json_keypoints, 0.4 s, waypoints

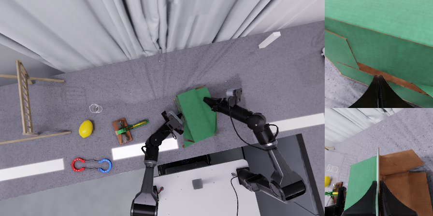R 482 -93 168, 58 62 -52, 13 -71 -69, 3. L 436 33 68, 44 -70 -57, -86 -51 -3, 0. Camera 430 129 867, 8 -1 -100, -20 -98 0
{"right": {"points": [411.7, -167.6, 230.9, 480.2, -84.8, 176.2, 483.2, -100.9, 160.3]}, "left": {"points": [383.4, 117.2, 135.8, 427.2, 28.4, 67.3, 444.4, 38.6, 67.9]}}

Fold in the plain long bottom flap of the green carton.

{"right": {"points": [410.6, -161.4, 221.5, 476.2, -78.8, 163.4, 478.9, -93.1, 149.6]}, "left": {"points": [378.9, 117.1, 125.1, 418.4, 27.6, 54.9, 435.8, 37.4, 55.1]}}
